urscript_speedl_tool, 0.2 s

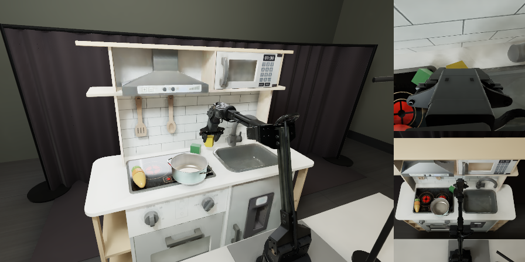R 64 323 729, -11 91 39, 97 1 26, 37. Camera 443, 1 37 93, 100 -3 0

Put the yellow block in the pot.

speedl(in_tool([0.004, -0.001, -0.004, 0.00, 0.00, 0.00]), a=5)
rq_move(255)
